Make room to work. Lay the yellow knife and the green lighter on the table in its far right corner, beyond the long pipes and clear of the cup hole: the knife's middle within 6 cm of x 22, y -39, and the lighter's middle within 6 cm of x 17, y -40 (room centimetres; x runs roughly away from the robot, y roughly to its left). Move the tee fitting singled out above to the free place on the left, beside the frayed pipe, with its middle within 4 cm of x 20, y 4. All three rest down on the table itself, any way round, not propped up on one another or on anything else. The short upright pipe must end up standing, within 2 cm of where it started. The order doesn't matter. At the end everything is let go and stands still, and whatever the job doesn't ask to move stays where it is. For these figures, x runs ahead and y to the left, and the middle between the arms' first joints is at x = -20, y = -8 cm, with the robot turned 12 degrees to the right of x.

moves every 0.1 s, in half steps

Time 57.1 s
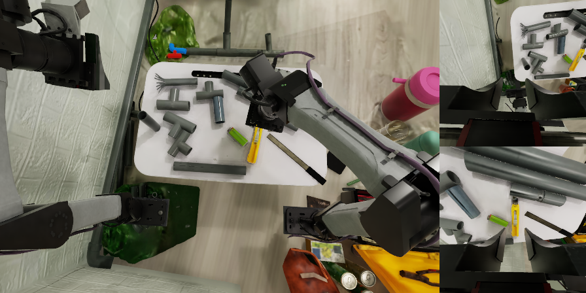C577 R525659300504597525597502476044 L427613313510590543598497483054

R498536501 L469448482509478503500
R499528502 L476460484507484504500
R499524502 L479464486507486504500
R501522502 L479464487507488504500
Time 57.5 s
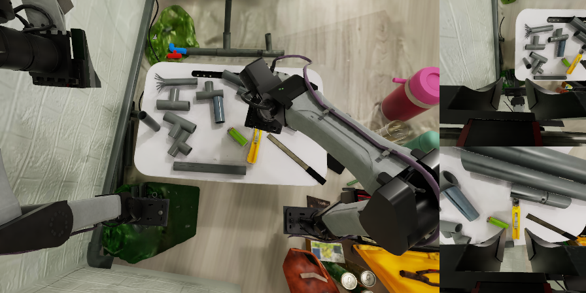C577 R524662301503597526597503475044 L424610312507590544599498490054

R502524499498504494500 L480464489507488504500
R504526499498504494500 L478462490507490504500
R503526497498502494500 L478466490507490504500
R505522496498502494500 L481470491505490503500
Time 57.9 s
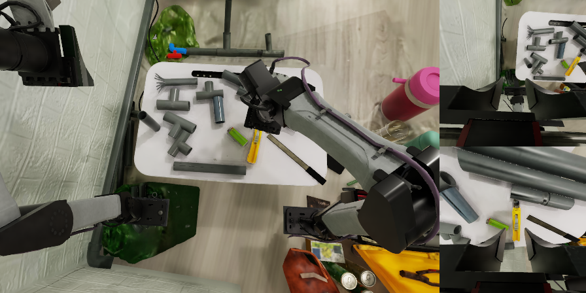C577 R524664301503597526597503475044 L422607311504589545600498495054

R503518497498502494500 L488478493505494503500
R504516499498502494500 L491480497505496503500
R503514497498502494500 L493482496506496505500
R505514496498502494500 L493482496506496505500
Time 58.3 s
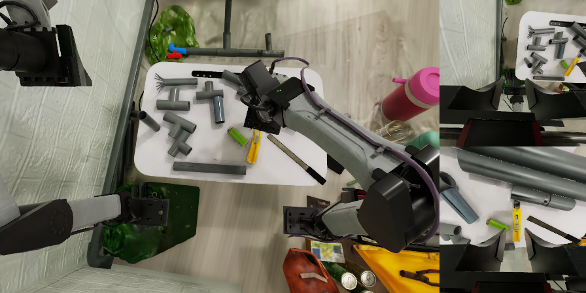C577 R524664301503597526597503475044 L421607310504589545600498496054

R505514496498502494500 L491482498506498505500
R505512496498502494500 L493482498505498503500
R503508497 L495488497
L497494497
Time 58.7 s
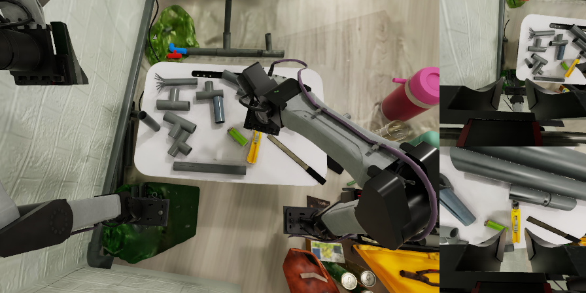C577 R524666301505597525597501474044 L420605310502588547600499497054

hold
hold
hold
hold
R501514498
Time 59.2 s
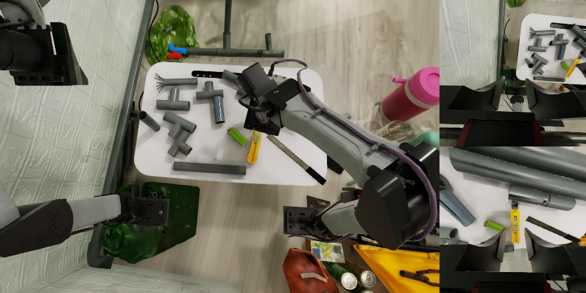C577 R525666301506597525597501474044 L420605310502589546600499497054

R501526498
R501528498499500498500
R497526503
R495522506
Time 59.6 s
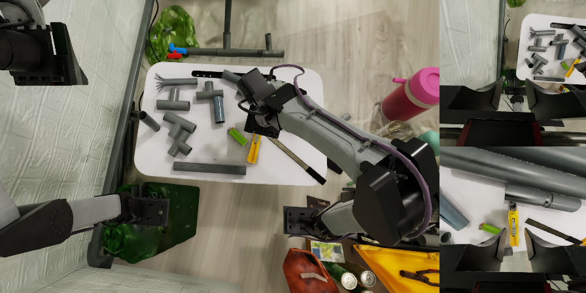C577 R525670299507597524597499474044 L420605310502589546600499497054

R495520506
R497518505
R496516507
R496518507
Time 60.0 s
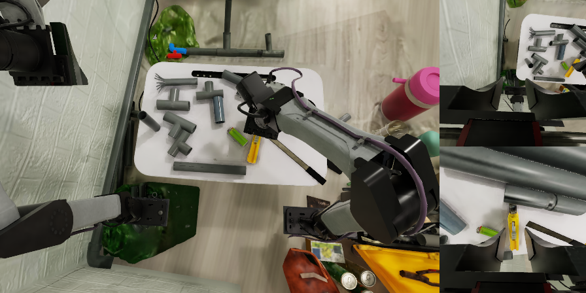C577 R525673299507597524597499474044 L420604310502588547600499497054

R497516505
R497510505
R497504505
R497500505
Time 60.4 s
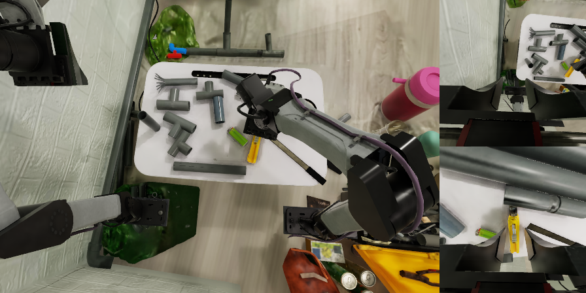C577 R525675300507597524597499474044 L420604310502588547600499497054

R497500505
hold
hold
hold
hold
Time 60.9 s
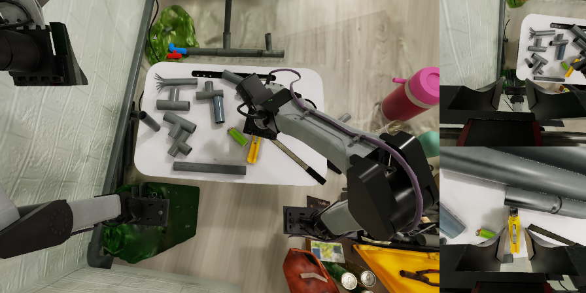C577 R525675300507597525597500474044 L420604310502588547600499497054

R501498502500500500460
R500498500500500500460
R500498500500500500475
R500498500500500500476
R500498500500500500476
R501474498
R500448494
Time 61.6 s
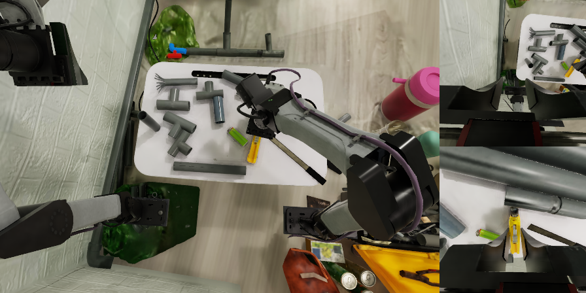C577 R525675300507597525597500474025 L420604310502588547600499497054

R499410496
R499374496
R502392493
R507426483
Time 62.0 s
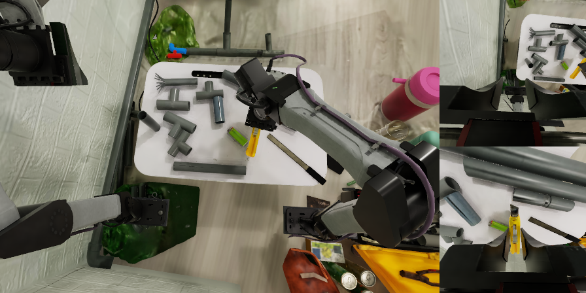C577 R523663303506596527597502474025 L420604310502588547600499497054

R513464475
R512478478494500495490
R508478485
R503478489
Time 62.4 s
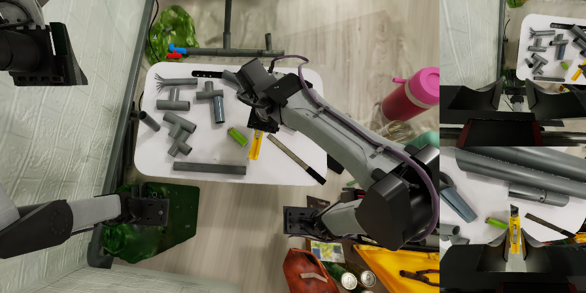C577 R525662300508597524597498474025 L420604310502588547600499497054

R500478494
R499478498
R499484502
R501492502
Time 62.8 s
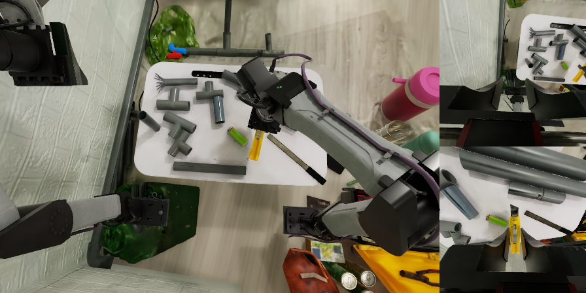C577 R525659299507597525597499474025 L420604310502588547600499497054

hold
hold
hold
R510502520500488500490
R520502538500476500490
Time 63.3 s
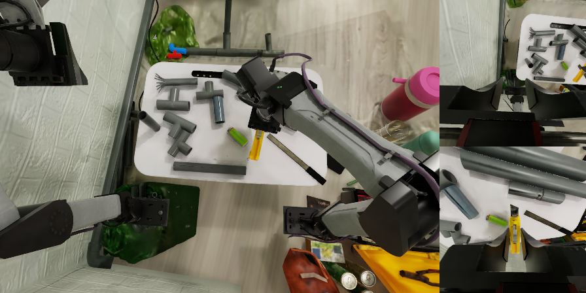C577 R525658300507596525597499476025 L420604310502588547600499497054

R526502557500460500490
R529504568499450502490
R525514568496440501490
R517522564494436502490
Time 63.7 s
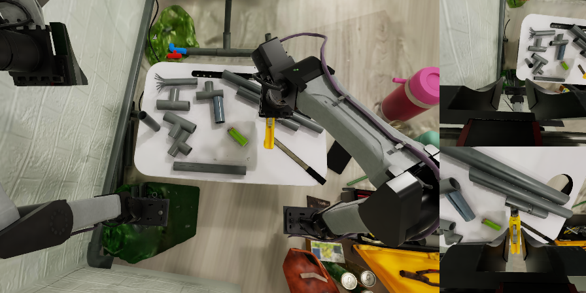C577 R531656307505596527599497490025 L420604310502588547600499497054

R510524562495432504490
R508522562495432506490
R509520564497432505490
R509520564498432507490
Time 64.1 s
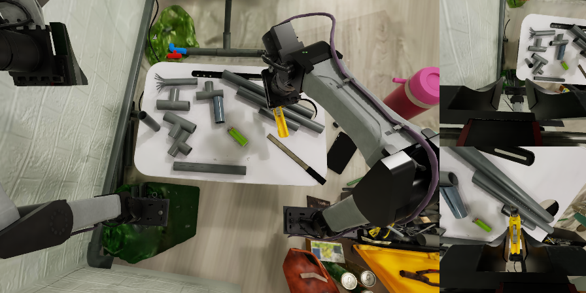C577 R536656315500597526598495518025 L420604310502588547600499497054

R508522560498432507490
R509524558495432506490
R511524555495432506490
R511526551493432504490
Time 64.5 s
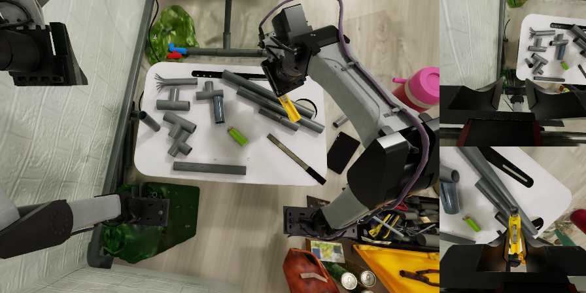C577 R539655326492596526588495548025 L420604310502588547600499497054

R514528546491432505490
R515528543491432505490
R517530541491432505490
R516530539489434505490
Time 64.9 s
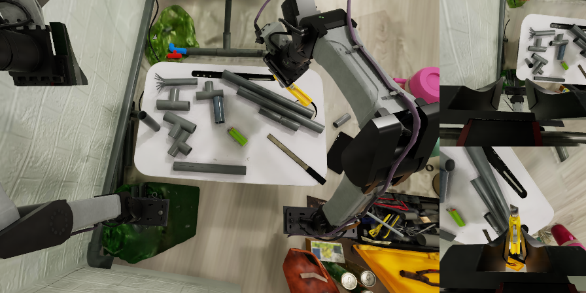C577 R543654334486596523571493570025 L420604310502588547600499497054

R517532541489434505490
R517534543489434505490
R519540540489434505490
R520544540487434506490
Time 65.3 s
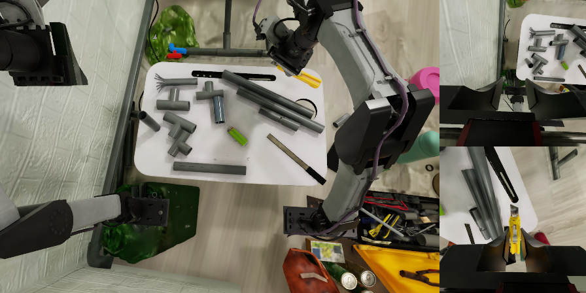C577 R546654342483597519552492585025 L420604310502588547600499497054

R520558540487432506490
R520570538487434506490
R512568517485450507490
R503574503486462508490
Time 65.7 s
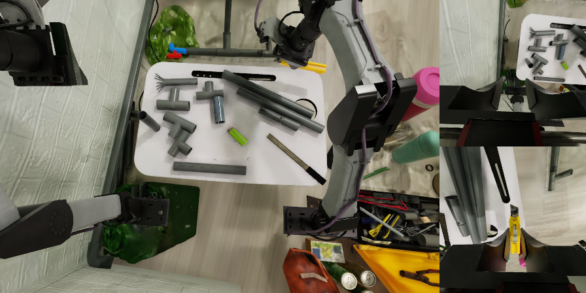C577 R551659351481597513525493597025 L420604310502588547600499497054

R496572495486470510490
R493574498489474512490
R495578497488480510490
R496582495488486510490
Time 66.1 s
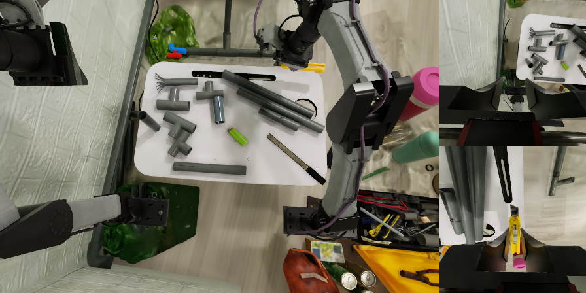C577 R551662350480598509515494599025 L420604310502588547600499497054

R495580497489492512490
R494576502491494511490
R494572506493494512490
R493574504493496511490
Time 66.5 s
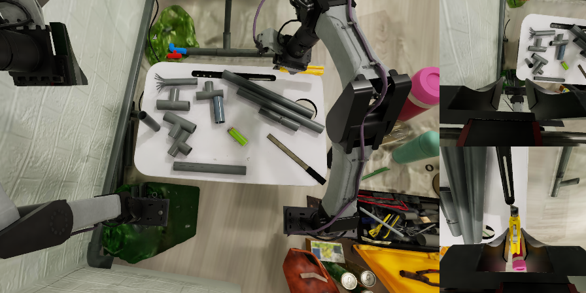C577 R551665350480598507514495599025 L420604310502588547600499497054

R494576502493496511490
R494572502493496511490
R494564502493496511490
R492558502493496511490
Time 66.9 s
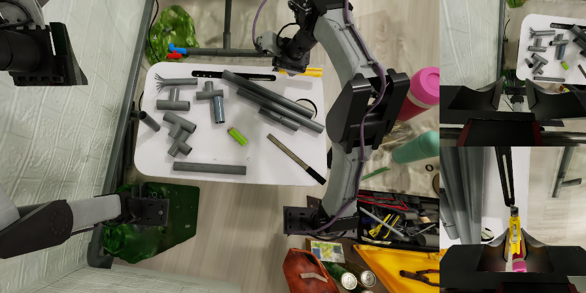C577 R551667350480598507514495599025 L420604310502588547600499497054

R494556500493496511490
R494556500493496511490
R494556500491496511490
R496548499492496509490
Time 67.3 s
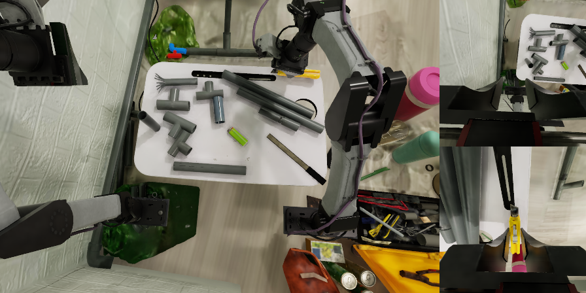C577 R551671350478597506513497599025 L420604310502588547600499497054

R496528499496498507490
R496506499
R494494502
R498492501
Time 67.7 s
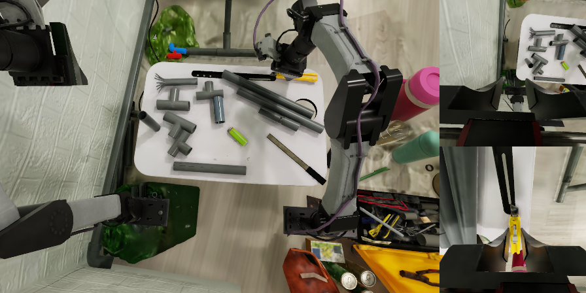C577 R551675350475597504513499599025 L420604310502588547600499497054

R498492499
R498492499
R498494499
R498494499
R498494499
R498494499
R498494501
R498494501500500500528
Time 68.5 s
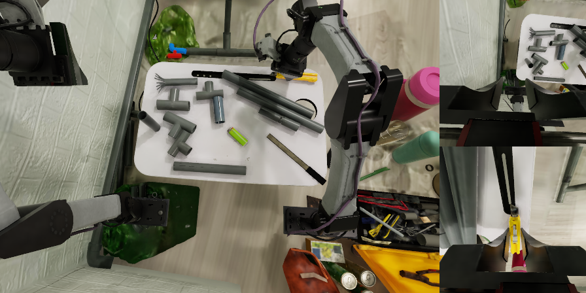C577 R551675350475597504513499599026 L420604310502588547600499497054

R498492501500500500528
R498490501500500500523
R502488501
R504466501
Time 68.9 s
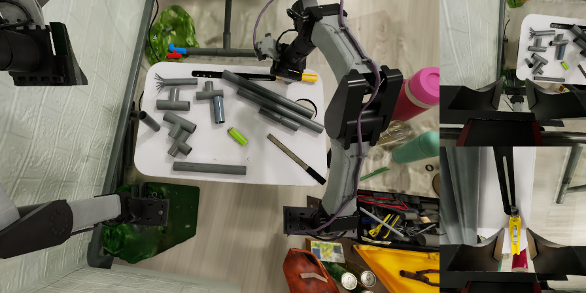C577 R550675350474597504512499599052 L420604310502588547600499497054

R504444501
R501404498501504498500
R499378490499506498500
R485388463495512497500
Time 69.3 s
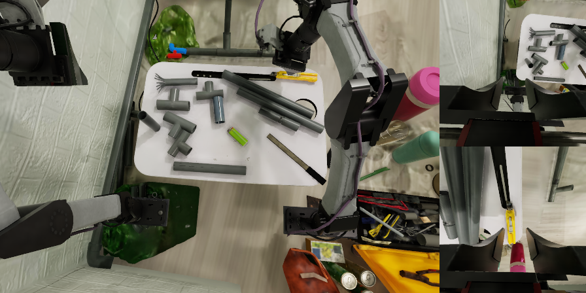C577 R550662353473596509513494599052 L420604310502588547600499497054

R475408439491518497500
R461446414486524496500
R447466407489526497500
R445480414493530496500
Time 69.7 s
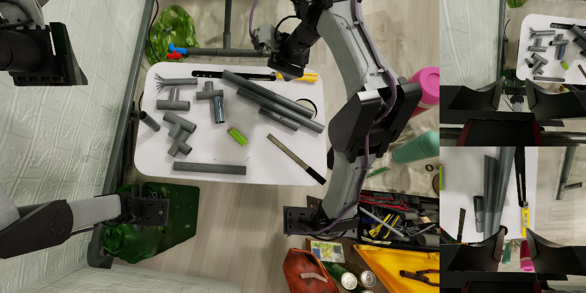C577 R545655342473596504519501598052 L420604310502588547600499497054

R445486437501532496500
R448490451507536496500
R451492454509538495500
R451490456510540493500
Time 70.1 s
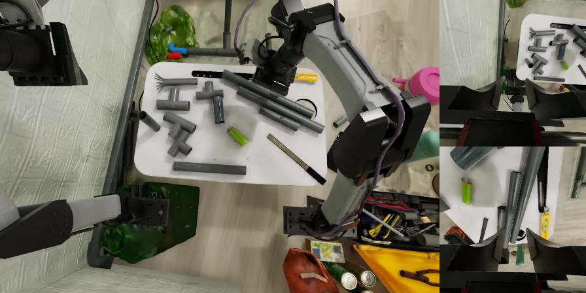C577 R534655327473596503531506595052 L420604310502588547600499497054

R452488458510540493500
R452490458513540494500
R454492458511540495500
R454492458511542495500
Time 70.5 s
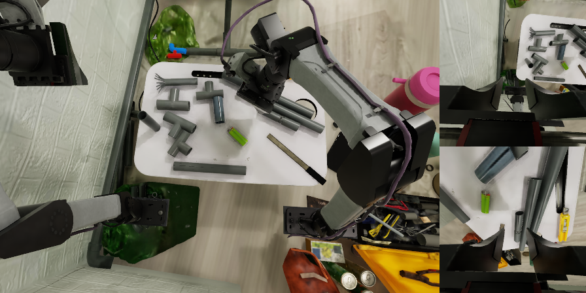C577 R524656315475597506544506590052 L420604310502588547600499497054

R450492461511542495500
R452494458511540495500
R451494456513540494500
R452502458513538494500
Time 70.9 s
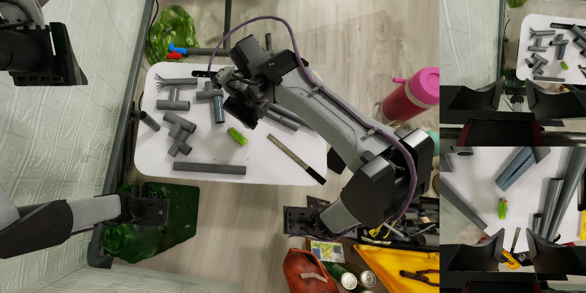C577 R516656305476597508553506584052 L420604310502588547600499497054

R452508460513538494500
R463526474513536496500
R474534489513534496500
R482532503514530498500
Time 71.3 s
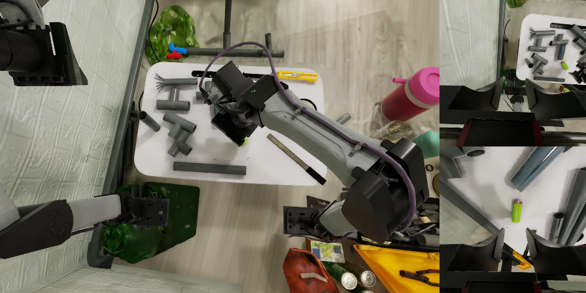C577 R510662295480597509563506577052 L420604310502588547600499497054

R487526519516522497500
R490524524516516499500
R493524525516512497500
R497524524513510496500
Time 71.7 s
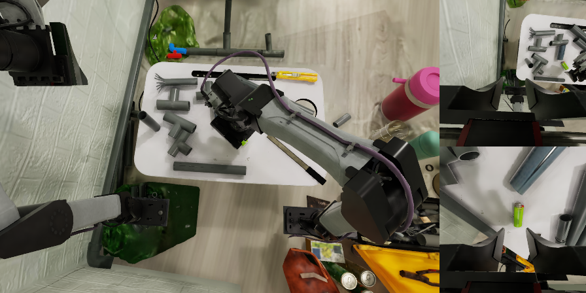C577 R509666294479597512567506574052 L420604310502588547600499497054

R497518524513510496500
R497520524513508494500
R500522521510508493500
R500524521510508493500
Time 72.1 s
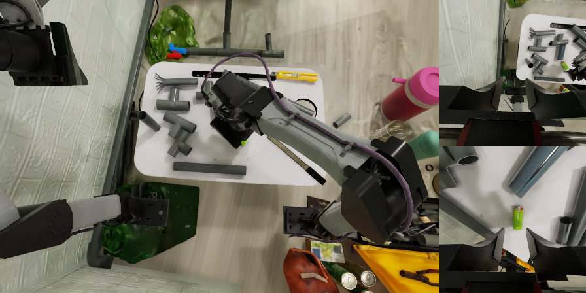C577 R508668295477596514567505574052 L420604310502588547600499497054

R501528518508508493500
R503526516508508491500
R503520516508508491500
R501518518508508491500
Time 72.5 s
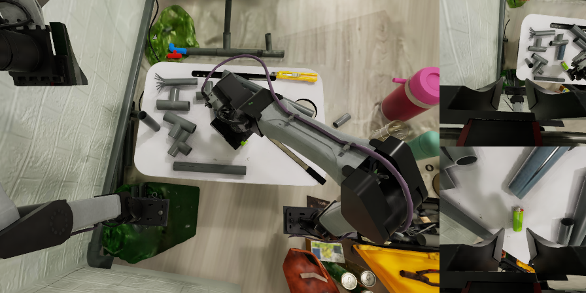C577 R508669295477596514567505574052 L420604310502588547600499497054

R503518516508508491500
R503518516507508489500
R505518515507508489500
R504514513506506492500
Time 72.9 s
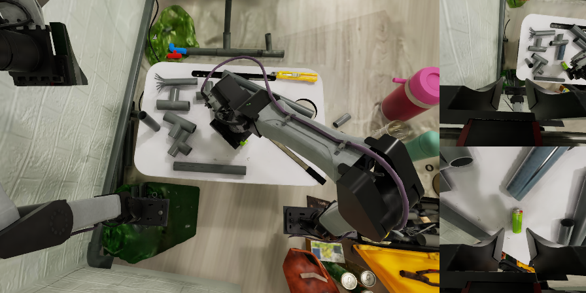C577 R508670296479596515568503573052 L420604310502588547600499497054

R503506511505504494500
R501500510
R500500506
hold
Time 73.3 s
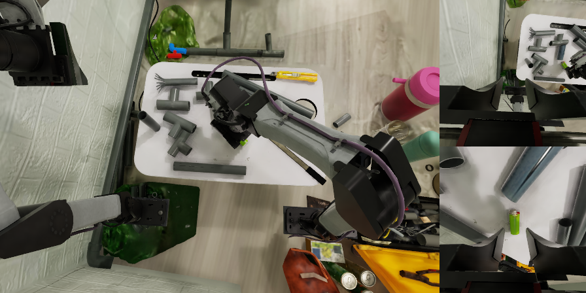C577 R509672297482597518570500572052 L420604310502588547600499497054

R497496503
R496494501
R496494501
R496494501
R496494501
R496496501
R496496501
hold
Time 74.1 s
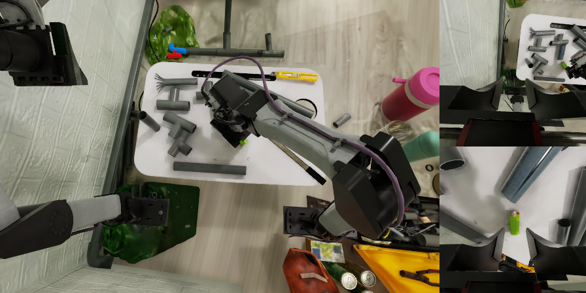C577 R508671298482597518570500571052 L420604310502588547600499497054

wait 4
R501506498
R503512495
R503518495500498500500
R503520495
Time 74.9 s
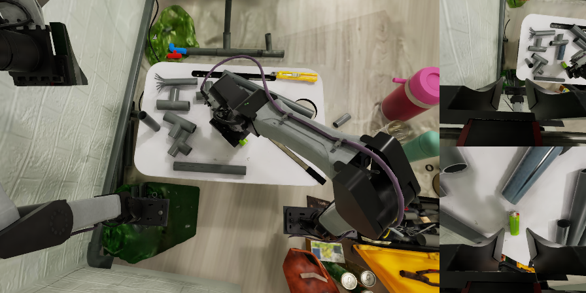C577 R508671298481596519570500572052 L420604310502588547600499497054

R504526493
R508530491
R508530491
R510526491
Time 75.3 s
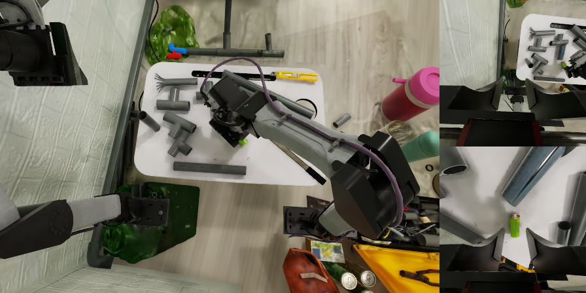C577 R507672298480596520570500572052 L420604310502588547600499497054

R510522491
R509520489
R509520489
R509520489
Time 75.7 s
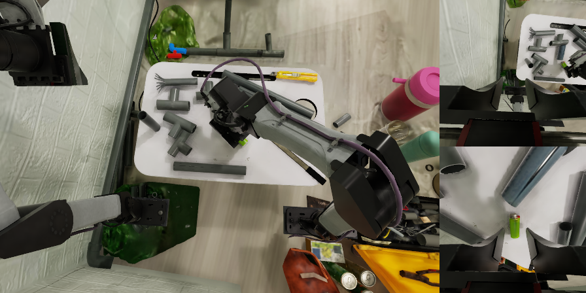C577 R508673298481596519570500572052 L420604310502588547600499497054

R508516491
R503510497
R502504499
hold
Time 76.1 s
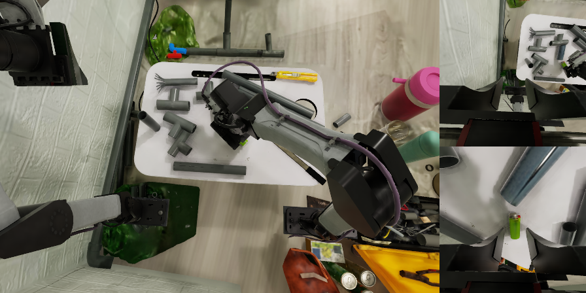C577 R508675297481597518570500572052 L420604310502588547600499497054

hold
hold
hold
R502500499500498500460
R502500499500498500460
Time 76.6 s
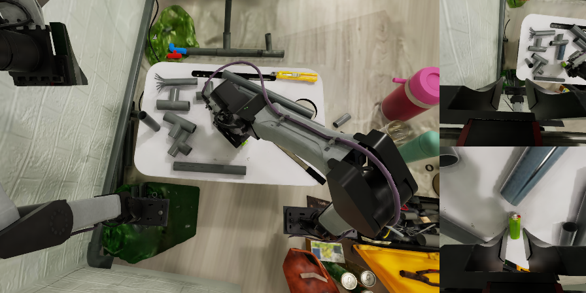C577 R509675297482597518569500572035 L420604310502588547600499497054

R500500500500500500465
R500498500500500500477
R500498500500500500477
R500498500500500500477
R500474500
R500448500
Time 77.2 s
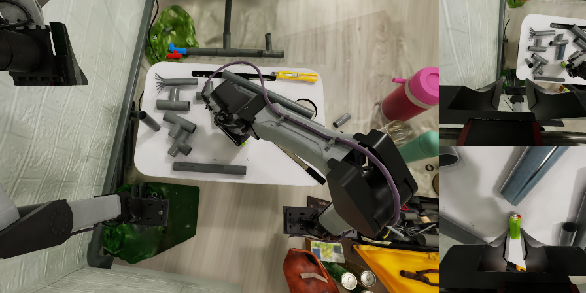C577 R509675297482597518569500572024 L420604310502588547600499497054

R500410500
R499372502
R500388500
R506420494
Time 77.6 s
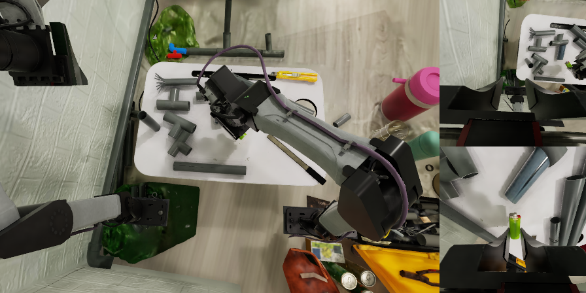C577 R507663299480596520569499572024 L420604310502588547600499497054

R514458485
R512472486
R508472491
R505472496
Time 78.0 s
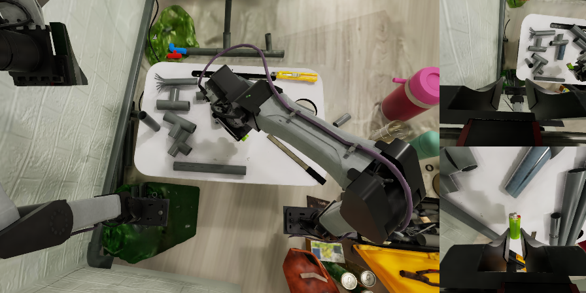C577 R508662297483597517569500572024 L420604310502588547600499497054

R502472499
R499474502506500505490
R497482503
R499492502
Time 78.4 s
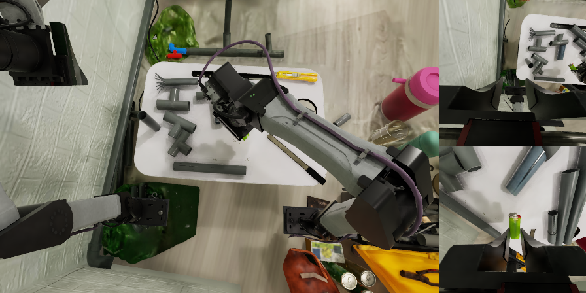C577 R508659297481596519569499572024 L420604310502588547600499497054

hold
hold
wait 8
R518504511498496499490
R537504524498492499490
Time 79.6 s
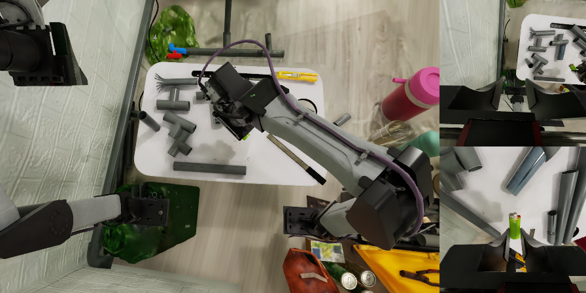C577 R509658298481596519568499573024 L420604310502588547600499497054

R557502537499488498490
R571502547498484499490
R573502547498478501490
R572502543496472501490
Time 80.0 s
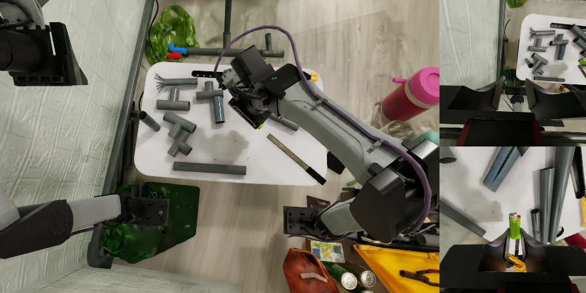C577 R521658306481596519565497576024 L420604310502588547600499497054

R567500542496468501490
R565502543496466501490
R565506543496464501490
R567516540494464500490
